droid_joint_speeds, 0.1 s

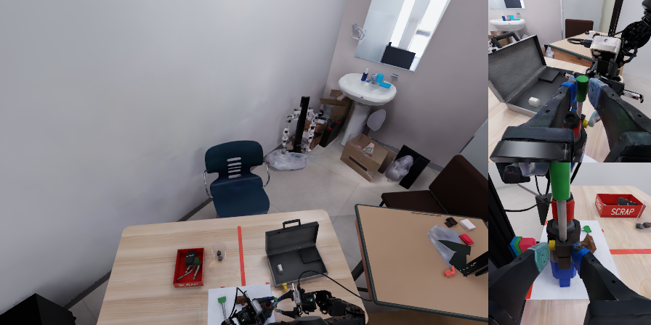R joints 21 55 -74 59 -5 33 76, 166 -116 144, 1 99 -14, 100 -1 0, 24. L joints -2 -31 67 103 -13 3 -16, 166 -102 222, 43 -90 1, -90 -43 0, 12. Camera -103 26 1256, 70 -5 -71, -8 -100 -1

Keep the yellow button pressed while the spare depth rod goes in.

[0.00, 0.00, 0.00, 0.00, 0.00, 0.00, 0.00, 0.87, 0.00, 0.04, 0.01, -0.14, 0.01, -0.01, -0.10, 1.00]
